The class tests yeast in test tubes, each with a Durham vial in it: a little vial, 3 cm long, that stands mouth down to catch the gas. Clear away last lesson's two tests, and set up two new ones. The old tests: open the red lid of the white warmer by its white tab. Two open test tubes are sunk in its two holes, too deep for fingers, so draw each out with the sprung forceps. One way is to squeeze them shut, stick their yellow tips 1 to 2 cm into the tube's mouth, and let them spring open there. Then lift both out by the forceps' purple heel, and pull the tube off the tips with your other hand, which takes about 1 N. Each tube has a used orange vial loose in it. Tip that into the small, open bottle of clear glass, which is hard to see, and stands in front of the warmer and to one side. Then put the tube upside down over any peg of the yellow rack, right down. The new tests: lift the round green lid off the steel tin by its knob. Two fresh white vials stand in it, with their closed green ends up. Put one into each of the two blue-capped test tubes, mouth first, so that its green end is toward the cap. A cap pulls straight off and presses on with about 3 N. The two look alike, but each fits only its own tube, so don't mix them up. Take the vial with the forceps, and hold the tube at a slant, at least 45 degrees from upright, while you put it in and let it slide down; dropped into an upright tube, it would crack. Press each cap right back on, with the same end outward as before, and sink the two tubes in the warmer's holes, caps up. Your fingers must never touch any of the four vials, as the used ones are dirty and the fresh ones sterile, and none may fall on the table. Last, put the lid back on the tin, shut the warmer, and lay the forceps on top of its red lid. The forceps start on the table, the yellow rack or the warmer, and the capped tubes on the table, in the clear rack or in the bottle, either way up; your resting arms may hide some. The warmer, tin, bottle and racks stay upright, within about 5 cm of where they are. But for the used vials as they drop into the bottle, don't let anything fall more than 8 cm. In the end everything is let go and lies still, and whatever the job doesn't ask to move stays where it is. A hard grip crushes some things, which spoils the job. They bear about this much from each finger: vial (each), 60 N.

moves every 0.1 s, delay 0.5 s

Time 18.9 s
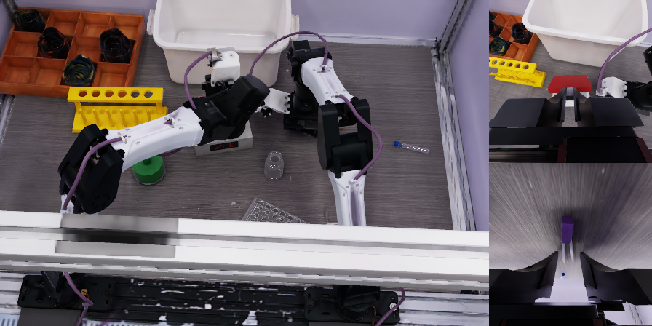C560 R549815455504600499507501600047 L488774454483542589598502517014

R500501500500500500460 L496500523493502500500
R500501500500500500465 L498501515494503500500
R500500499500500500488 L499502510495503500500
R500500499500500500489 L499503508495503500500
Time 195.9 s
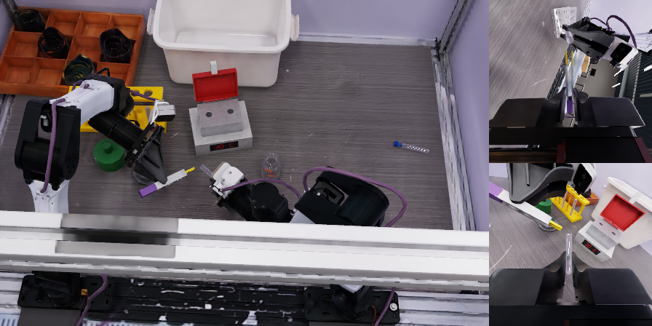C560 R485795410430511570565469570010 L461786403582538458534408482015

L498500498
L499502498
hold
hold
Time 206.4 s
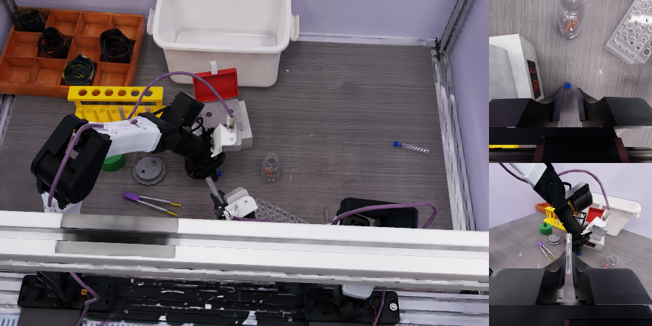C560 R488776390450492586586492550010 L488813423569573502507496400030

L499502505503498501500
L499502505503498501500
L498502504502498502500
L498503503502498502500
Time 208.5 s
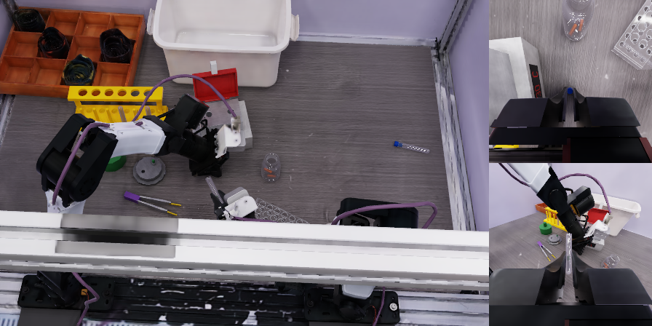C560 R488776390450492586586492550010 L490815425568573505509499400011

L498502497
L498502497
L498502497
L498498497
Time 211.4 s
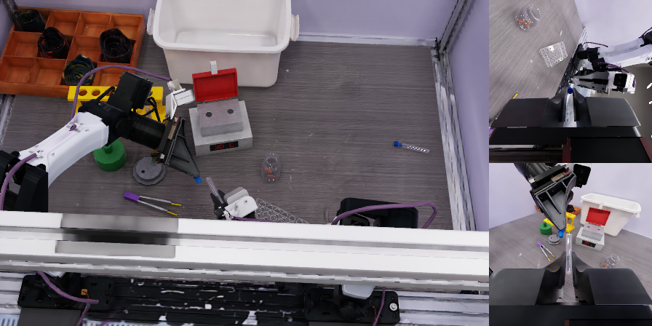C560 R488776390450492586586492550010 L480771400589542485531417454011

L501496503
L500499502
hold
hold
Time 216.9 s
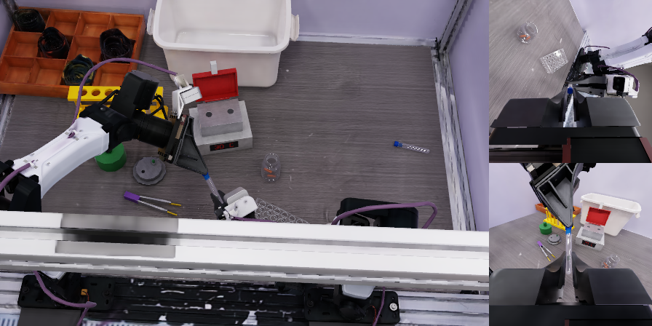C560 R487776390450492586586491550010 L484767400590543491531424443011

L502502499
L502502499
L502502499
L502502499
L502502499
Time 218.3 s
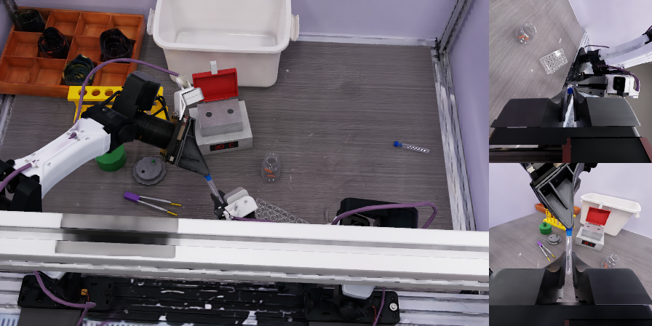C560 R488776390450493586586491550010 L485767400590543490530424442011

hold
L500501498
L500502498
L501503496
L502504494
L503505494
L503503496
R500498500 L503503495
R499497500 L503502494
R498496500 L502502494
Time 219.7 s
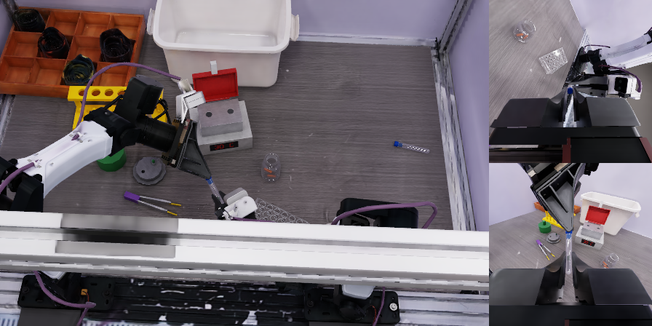C560 R488777390450494586586490549010 L486769399590542490530423443011

R497496500 L501501494
R497495499 L501501494
R497495500 L501501494
R497495500 L500501494
R497496499 L500501494
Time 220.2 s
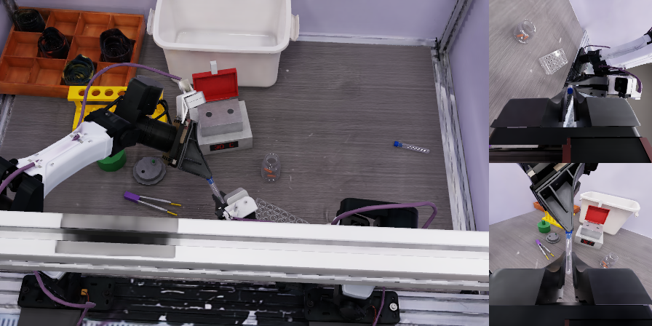C560 R488777391450494587587490549010 L486769399590542490530423443011

R497495499 L500501493
R497495499 L500501494
R497495499 L500501494
R497496500 L500500494
R497496499 L499499495
R497496499501499502520 L498498497
R497496500501499502520 L497497499
R498496500501499502518 L496497500
R504507501499501497500 L495494507
R510517497498503492500 L496493510503499499490
R513519493498503492500 L497492511504499498490
R521519483498504492500 L498491512505499498490
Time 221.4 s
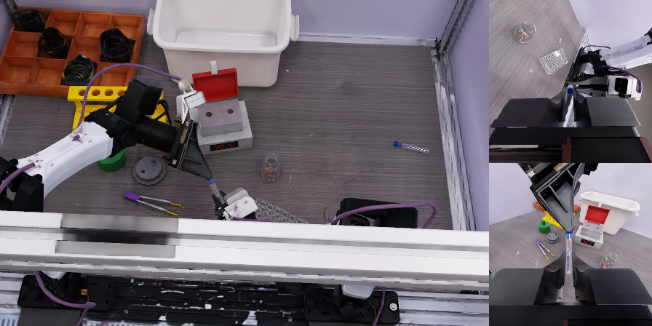C560 R487776390450492586586492550020 L487770398590543489530423444011

R529518475498504492500 L498490513505499497490
R543507486498508493500 L498490513505499497490
R552497503498513494500 L499490513505499497490
R561493531498518491500 L499487519509498500490
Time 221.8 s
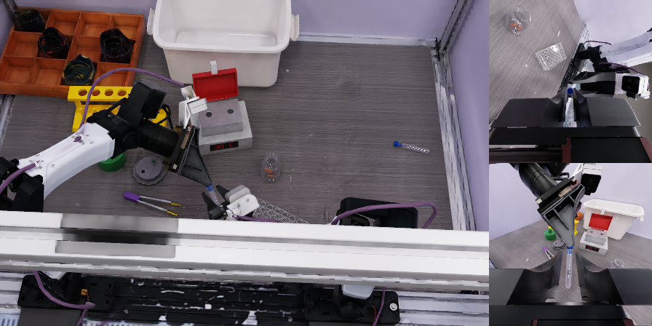C560 R485772390448487584585497552029 L486771395588545486531421447011

R563499548497520485500 L500487522512497502490
R554519564494521479500 L497485540520494509490
R536532567491516477500 L493486557527491515490
R507545567489511479500 L487489575532487521490
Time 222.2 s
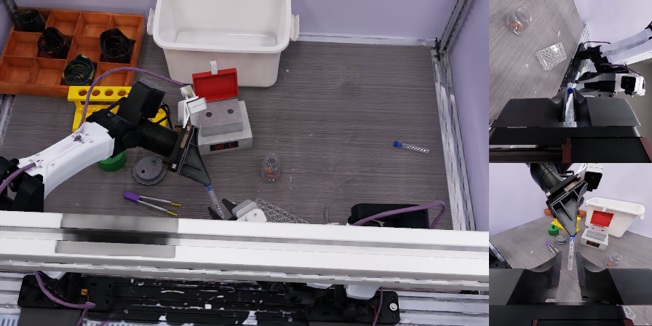C560 R490771382446487583584497554029 L486770397589544487531422446011

R489553567487509483500 L480495584534485526490
R470552563489508490500 L478506583531483530490
R460538559494509498500 L478513582528482532490
R456522554500510505500 L483520576525481532490
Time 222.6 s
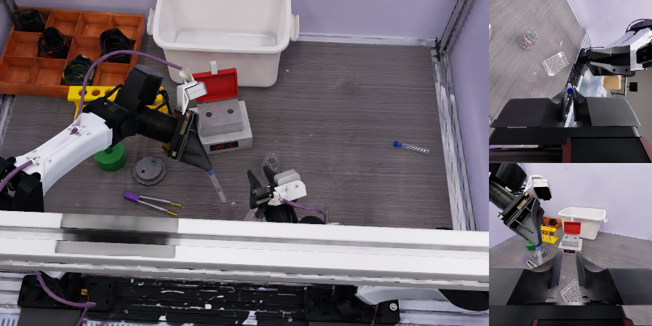C560 R511760398469484594595501532029 L487764404589545493531429436011

R456516550502512507500 L487522572523480532490
R470512537501512506500 L491524552518483525490
R483511526500512504500 L494523535513487519490
R497506512500509502500 L493517519509491512490
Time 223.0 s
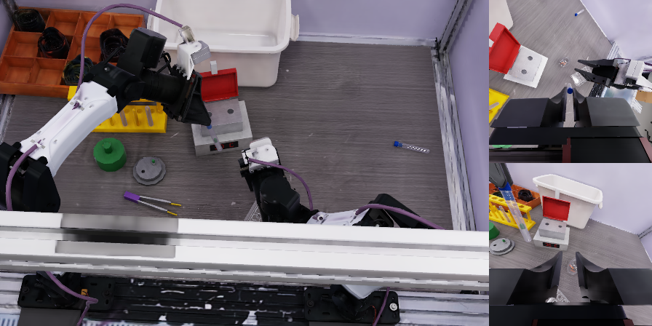C560 R508780420479505598596480522029 L485758428579558519549460422011

R503505504499508501500 L494510514507493507490
R507506499499506500500 L497506511506495504490
R507506498498506500500 L499506508505496503490
R506506498498505500500 L499506506504496503490
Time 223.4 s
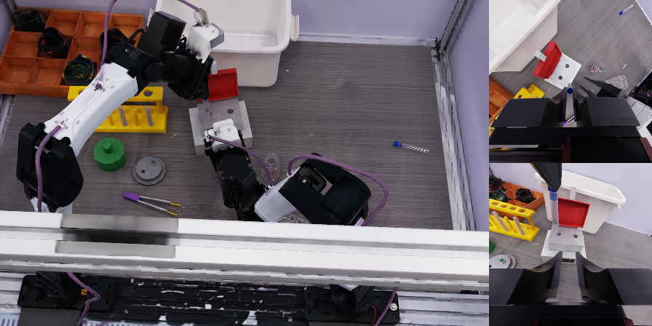C560 R491787436484505599597483517029 L483765447558571540566488425011

R506506498498505500500 L499507505503496503490
R505506498498504499500 L499507504503496502490
R503506499498502499500 L500507504503497502490
R502506499 L500506503502497502490
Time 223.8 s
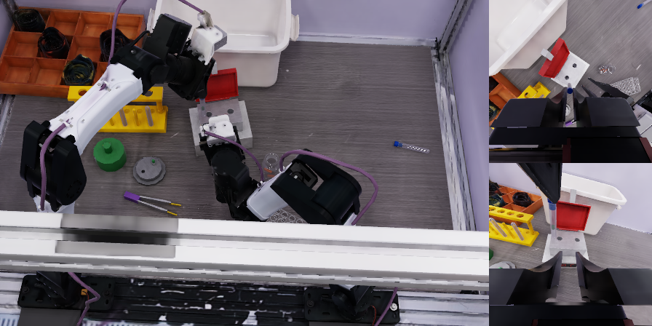C560 R490786438487504599598484514029 L481767449552572545569496427011

R501506499 L501500503502498501490
R501504500 L501498502
R500503500 L500498501
hold
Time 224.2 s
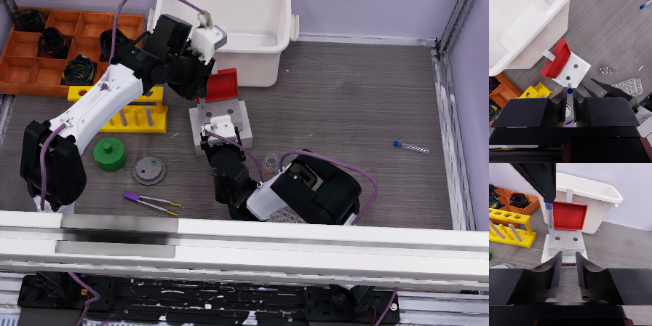C560 R491786438490503599598485510029 L481768450551572546569497428011

hold
hold
hold
L501500500500500499490
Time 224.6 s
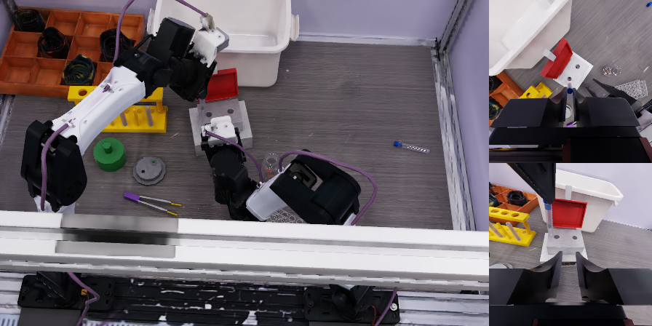C560 R491788438491505599598485509029 L481769451549572549570500429011

L502501501
L504503503502499498490
L505505504502499497490
L505506504503499497490
L506502505503500497490
L506499506504500497490
L506497505503500497490
L504499503
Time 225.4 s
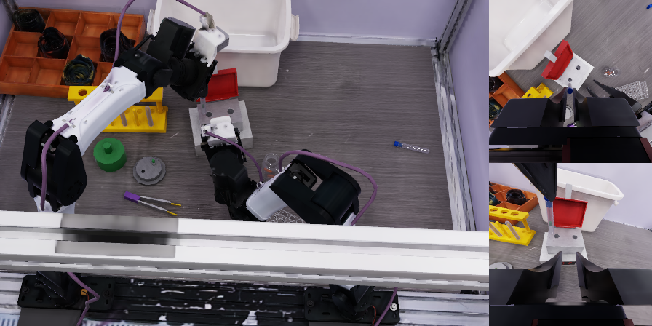C560 R491788438491505599598484510029 L481769451549572549571500429011

L503500501
hold
hold
hold
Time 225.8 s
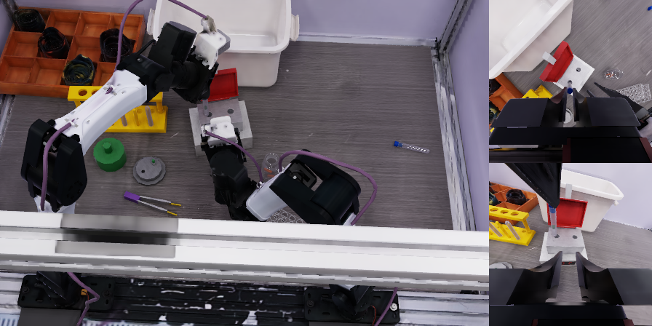C560 R491788438491505599598484510029 L483771453550570551571500429011

hold
hold
hold
hold
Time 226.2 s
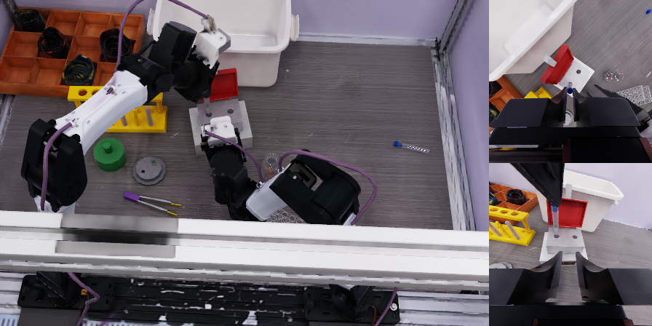C560 R491788438491505599598484510029 L483771453551569552571501429011

hold
L500501500
hold
L500503500
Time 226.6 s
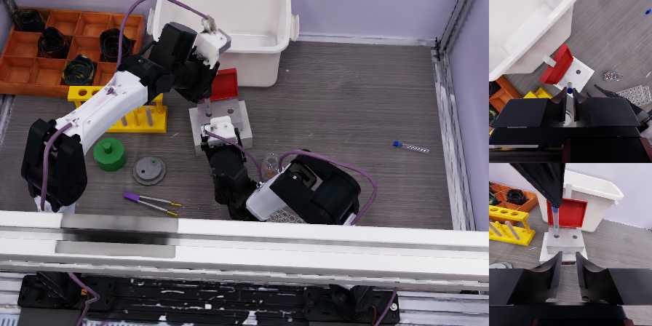C560 R491788438491505599598484510029 L483771453551569552571500429011

L500505501499500501490
L501507501
L501508502498500501490
L501510502
L501512502497500502490
L501510502
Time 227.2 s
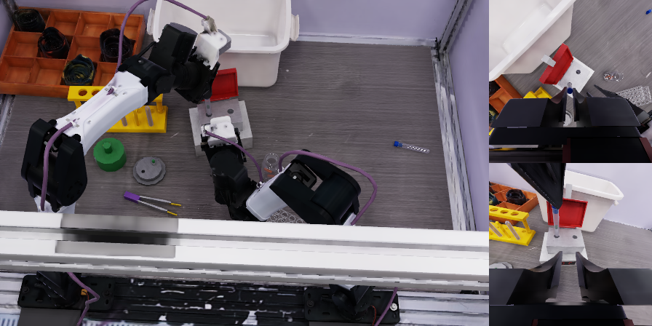C560 R491788438491505599598484510029 L483772453551569552571500429011

L501508502
L500505502
L500502502
L500502502
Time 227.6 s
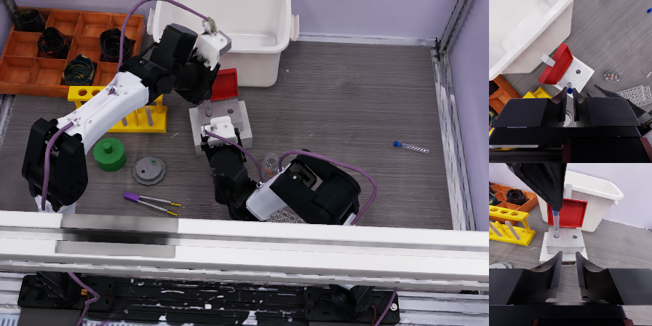C560 R491788438491505599598484510029 L484773453551569551571500429011

L500502502
L500502502
L500501502
L500499501
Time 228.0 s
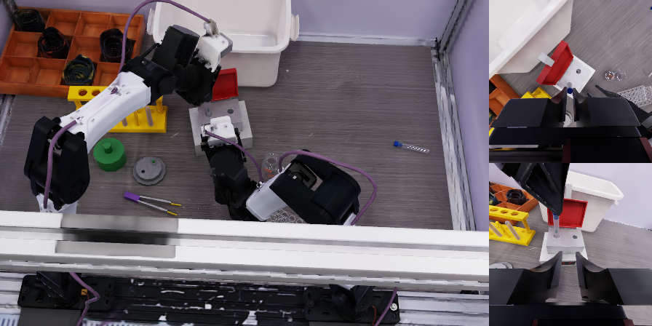C560 R491788438491505599598484510029 L484775453550570550571500429011

L500497501
L500495501
L500496501
L500497500
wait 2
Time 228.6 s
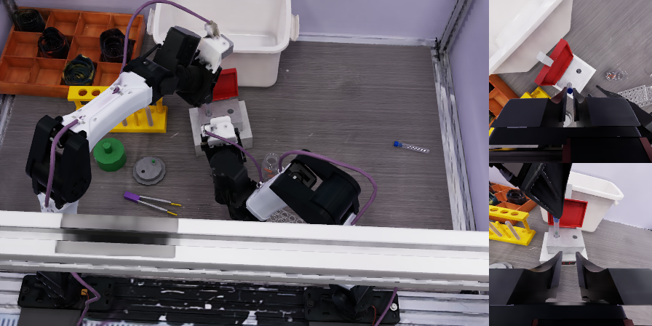C560 R491788438491505599598484510029 L484777453550571549571499429011

hold
hold
hold
hold
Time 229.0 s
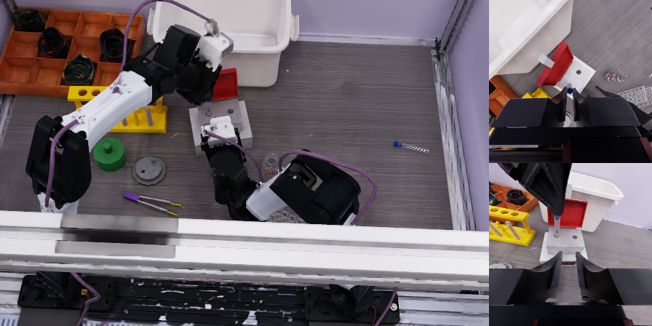C560 R491788438491505599598485510029 L484776454550571550571500429011

L500502500
L500504500
L500510499
L499516499
L499524499
L499529498
L500528499
L501525501
L500523501
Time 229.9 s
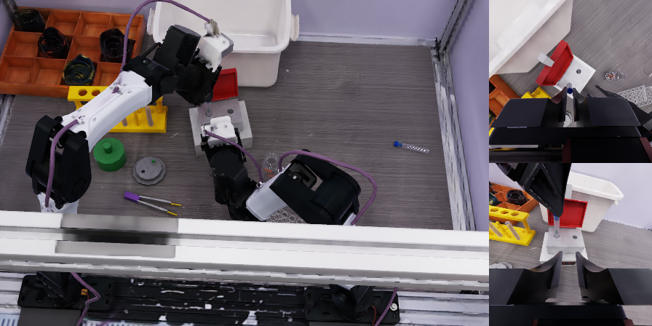C560 R491788438491505599598485510029 L484776454550571550571499429011

L500521500
L500520500
L500521499
L500521499
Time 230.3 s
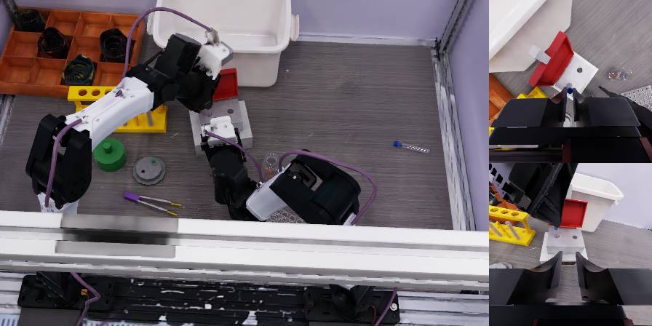C560 R491788438491505599598485510029 L484782453550571549571500430011

L500522499
L500520499
L500519499
L499516499
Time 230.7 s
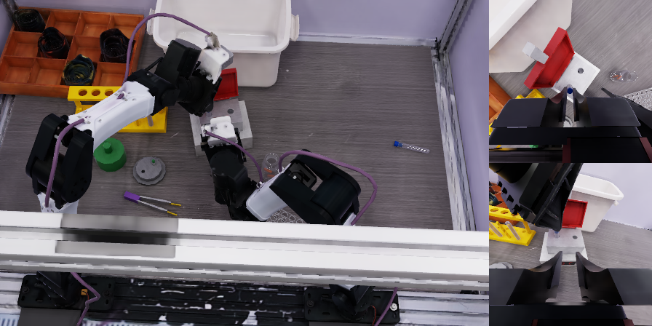C560 R491788438491505599598485510029 L484785454550571550571500430011

L499513499
L499512498
L499512498
L499512498
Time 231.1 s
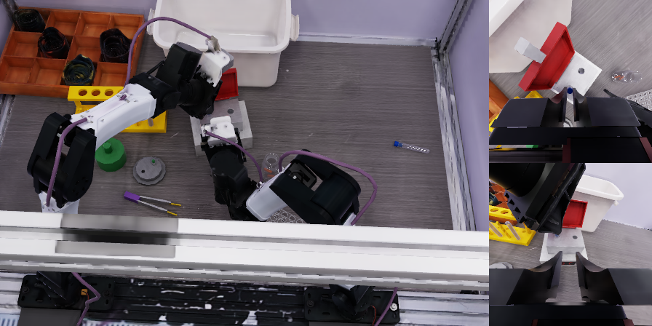C560 R491788438491505599598485510029 L484788454550571550571500430011

L499510498
L500507498
L500504498
L499503498
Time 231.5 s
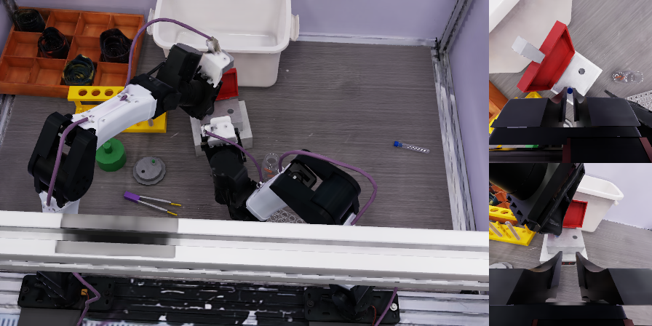C560 R491788438491505599598485510029 L484789454550570550571500430011

L499502499
L499502498
L499502498
L499502498
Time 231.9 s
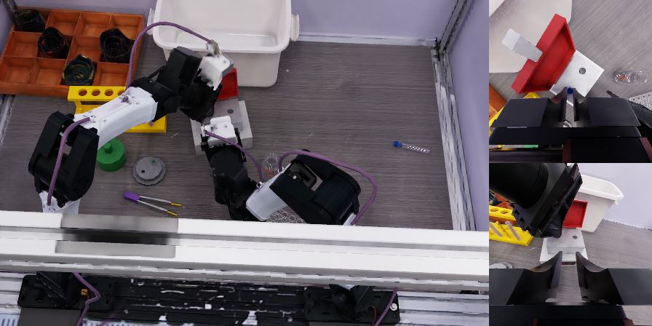C560 R491788438491505599598485510029 L484791454550570551571500430011

L499502498
L500501498
L499501498
L499501498
L499501499
L500501498
R508499501499501495500 L499501498499500501515
R516498502497502491500 L500501498499500501515
R536497502491503478500 L499501499499500501514
R553492503486503467500
R567486502482502461500 L498494502
R572488501478500457500 L496490501
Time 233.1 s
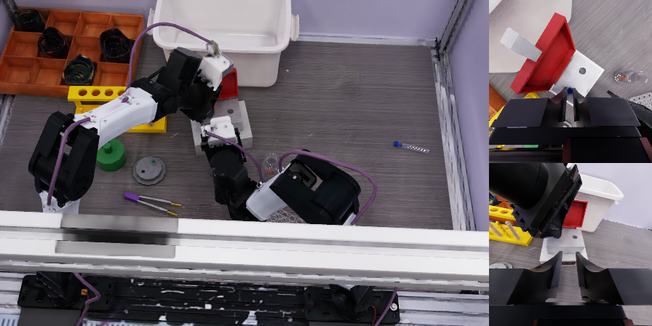C560 R491788438491505599598484510029 L484792454550570551571500430011

R573500497471497455500 L493481496
R574509495465495454500 L490471491
R577508495460491457500 L488468490
R581503495457489460500 L489465491
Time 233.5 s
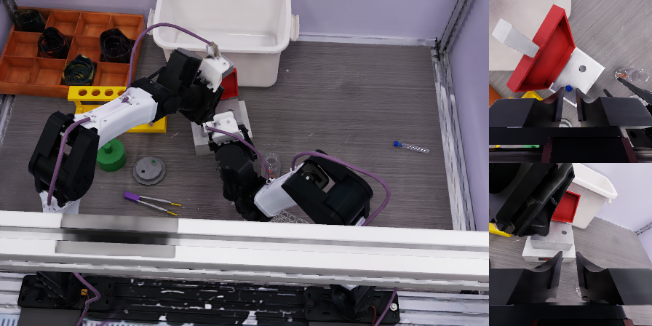C560 R501788439496513599594467508029 L483792453549572549571500430025

R583502493455486466500 L493466497504500497500
R582505491453484472500 L495470501505500496500
R579510488452482480500 L497474503505500496500
R576514487451480486500 L498476504505500496500
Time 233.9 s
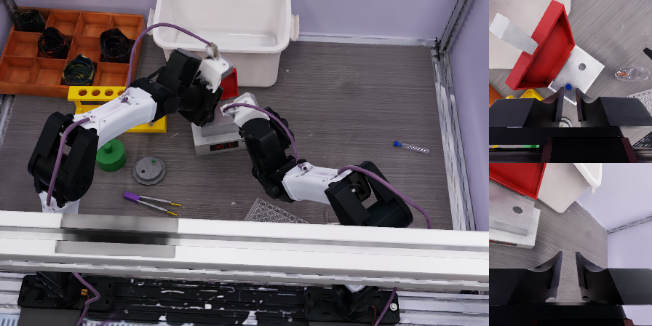C560 R524786441507536593575437519029 L482792451548573548571499430025

R577523486450478494500 L498476504505500496500
R577526484450477501500 L498476504505500496500
R574525484455477510500 L498477504505500497500
R569523484460478516500 L499484504504500498500
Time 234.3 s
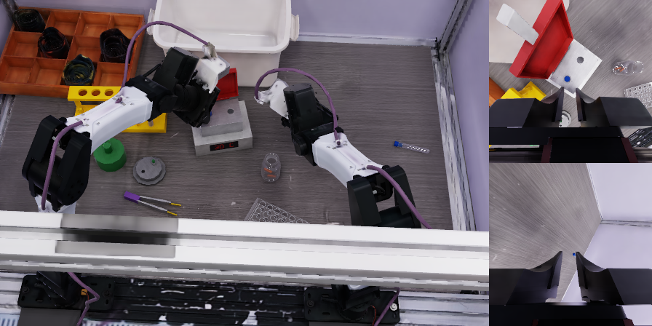C560 R552785444518564574553430548029 L481790449547575547571499430025

R558522483466479522500 L501492503
R550522482471480526500 L501499502
R528523481477483524500 L501500502
R510523480483486521500 L502500502
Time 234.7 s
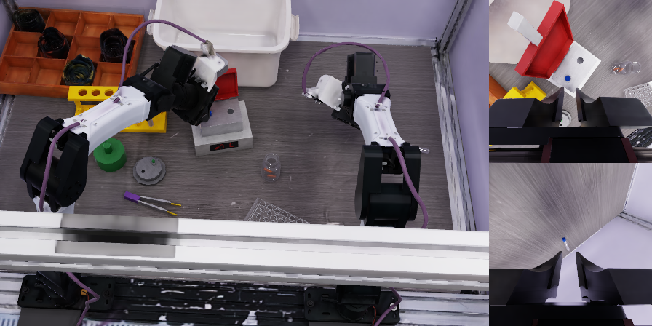C560 R582791446518589543541454579029 L480787449549573548571499430025

R489517479487489515500 L501501502
R477508486492491511500 L501500502
R479499492495494508500 L502500502
R482496494496496506500 L502500502
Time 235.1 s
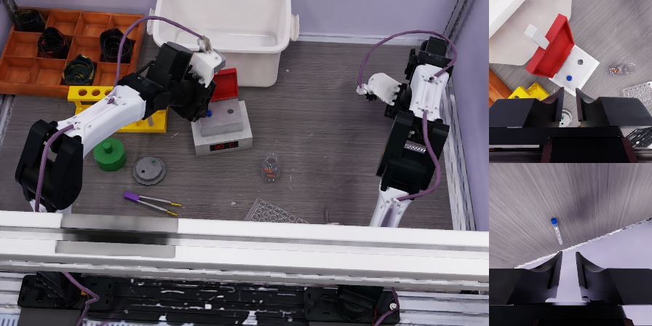C560 R609799448500598517536484592029 L480783449549571550571500430025

R483496493496497505500 L501501502
R485496493496497505500 L501503501
R485496493496497505500 L500504500
R486496492496497505500 L500504500
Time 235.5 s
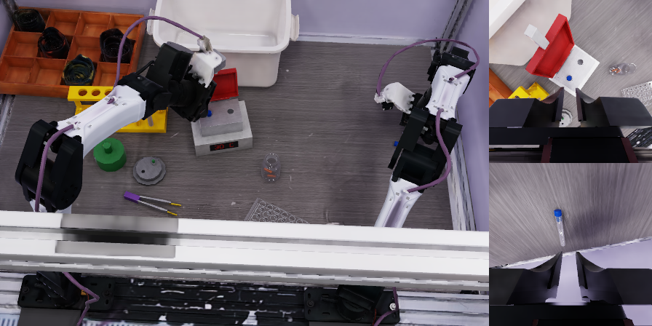C560 R613806445489599508531496595029 L480783449549571550571500430025

R487496493496498504500 L500504500
R491496495497499503500 L500504500
R495496497 L500504500
R499498498 L500503500
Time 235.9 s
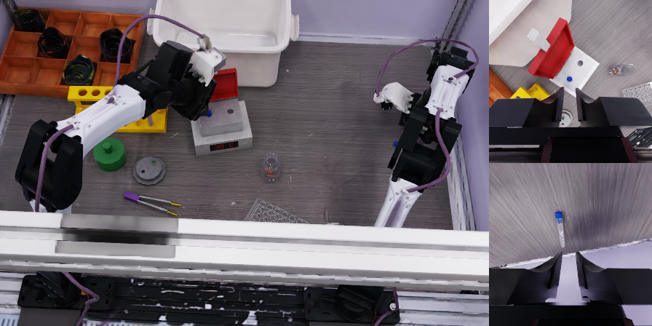C560 R612806445488599507529496595029 L480782450550571550571500430025

R500500498 L500503500
hold
hold
hold
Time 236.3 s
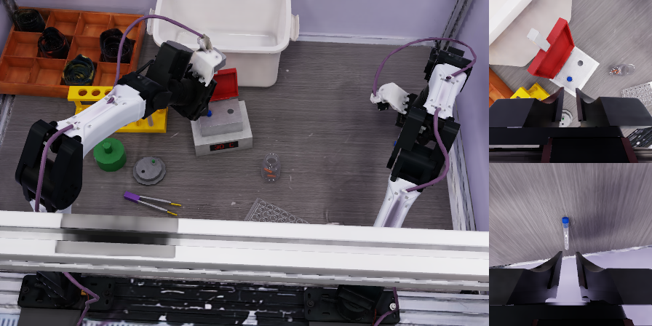C560 R609806444484599504527500596029 L480783450550571550571500430025

hold
hold
hold
hold
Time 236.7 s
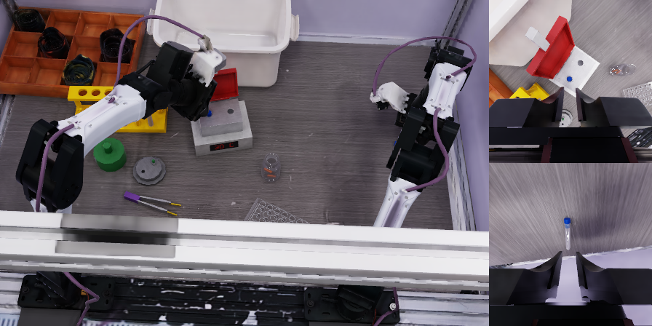C560 R609805443483599504527501596029 L480783450550571550571500430025

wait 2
R503504499
R503508498
R503516496
R502521495
R502518496
R502513501
R502510503503499499500
R501509502
R501508501
R501507501
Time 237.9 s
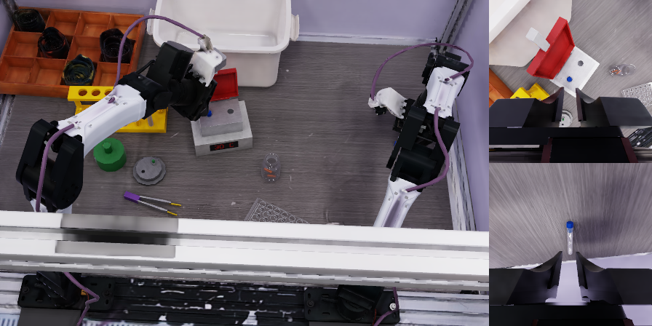C560 R608810442482598502527503596029 L480783450550571550571500430025

R501507502
R500507501
R500506501
R500505501
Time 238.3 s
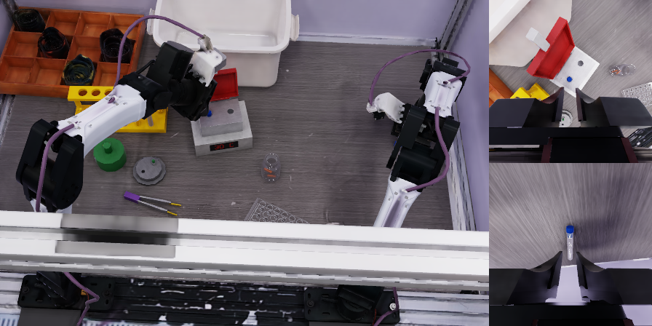C560 R608814442483598502527503596029 L480783450550571550571500430025

R500503501
R499503500
R499503499
R499503498
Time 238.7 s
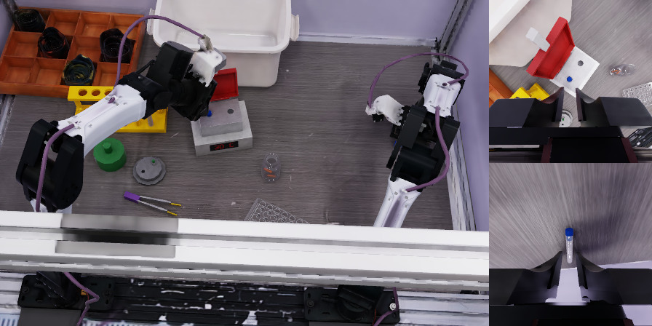C560 R608816442483599503527501596029 L480783450550571550571500430025

R498503498
R499503498
R499501499500500500471
R499501499500500500471
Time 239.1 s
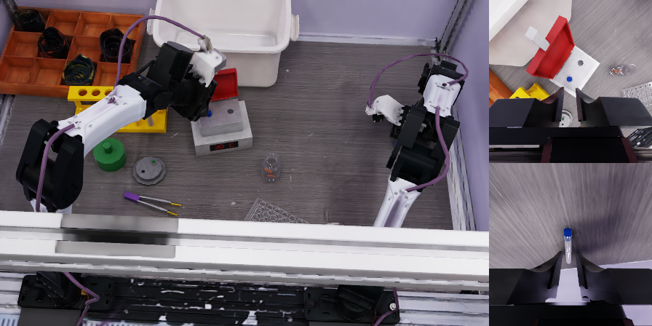C560 R608816442484599504527500596029 L480783450550571550571500430025

R498501497499500500482
R497501495498500501491
R497501495498500501491
R497501495498500501491
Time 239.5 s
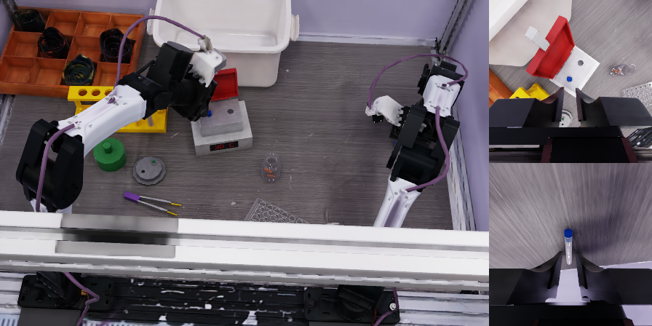C560 R608817443484599504527500596024 L480783450550571550571500430025

R497501495
R498501495
R498501495
R498501496
